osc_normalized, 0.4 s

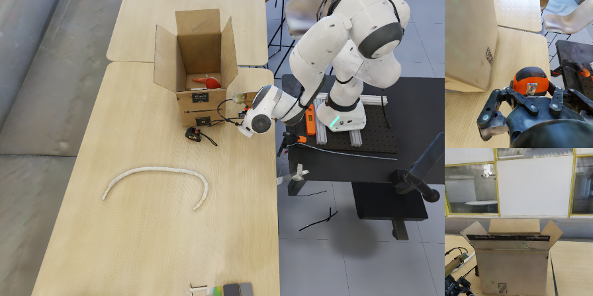R 369 18 85, 3 -68 -73, -99 -14 9, 80. Camera 459 793 1175, 3 -46 -88, -100 -7 0

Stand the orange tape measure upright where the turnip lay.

[-0.049, -0.578, -0.009, -0.367, -0.078, -0.059, 0.06]
